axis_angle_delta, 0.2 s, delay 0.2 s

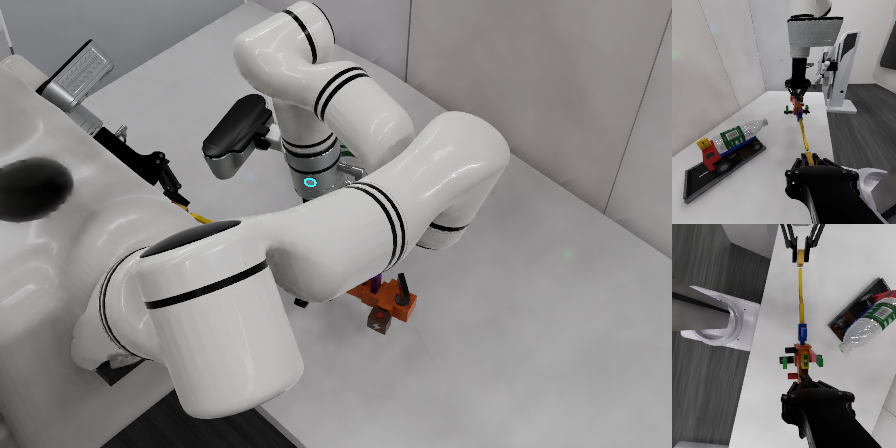R 298 -49 154, 10 -10 -99, 96 28 7, 8. L 233 177 128, 28 -80 -54, -96 -28 -7, 10. Camera -194 -531 1012, 47 46 -75, 70 -71 0

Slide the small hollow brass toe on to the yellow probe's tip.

right gripper: 0.0
left position: 0.2 -1.1 0.0; rotation: -0.73 -0.03 -0.68 0.2; gripper: 0.0
